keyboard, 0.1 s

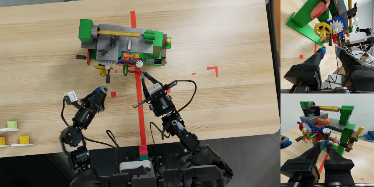R 9 1258 170, -50 18 85, 86 1 51, 0. L -130 1282 123, 50 26 83, 50 -87 -3, 29. Camera 1470, 0 100 8, 100 0 0

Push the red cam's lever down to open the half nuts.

R> d1 f2
